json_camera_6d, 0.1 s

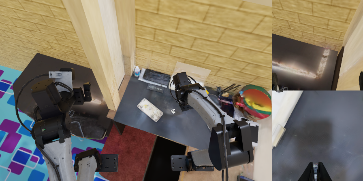R 256 60 861, 27 21 94, 26 92 -28, 7. L -234 -23 637, 1 -53 85, 100 0 -2, 98. Camera 868, -1 -42 -91
{"right": {"position": [0.256, 0.060, 0.861], "rotation": [0.925, -0.323, -0.199, 0.262, 0.924, -0.280], "gripper": 0.007}, "left": {"position": [-0.234, -0.023, 0.637], "rotation": [-0.014, -0.850, -0.527, 1.000, -0.005, -0.020], "gripper": 0.098}}

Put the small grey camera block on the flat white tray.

{"right": {"position": [0.274, 0.026, 0.849], "rotation": [0.805, -0.537, -0.250, 0.493, 0.842, -0.220], "gripper": 0.002}, "left": {"position": [-0.234, -0.023, 0.637], "rotation": [-0.014, -0.849, -0.528, 1.000, -0.004, -0.019], "gripper": 0.098}}
